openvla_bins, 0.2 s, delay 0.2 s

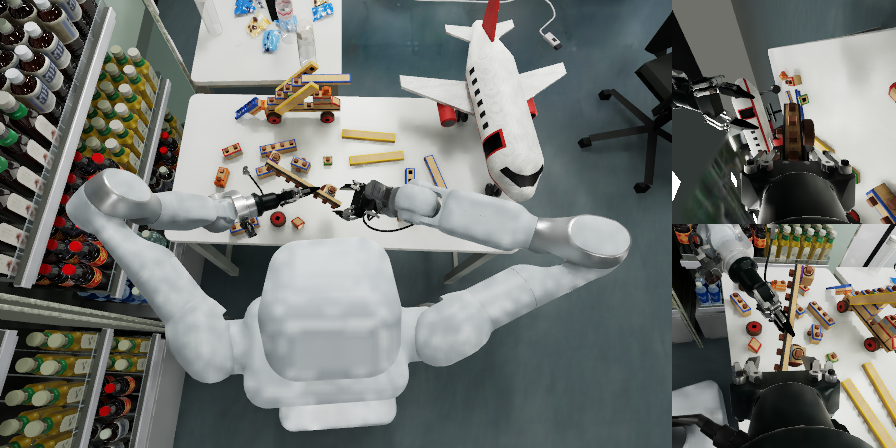R 5 -68 1108, -61 -5 79, 30 -94 17, 68. L -63 -104 1164, 90 -27 34, -33 10 94, 31. Camera 1216, -1 -32 -95

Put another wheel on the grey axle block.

107 140 130 112 136 123 194 134 126 129 131 137 145 0
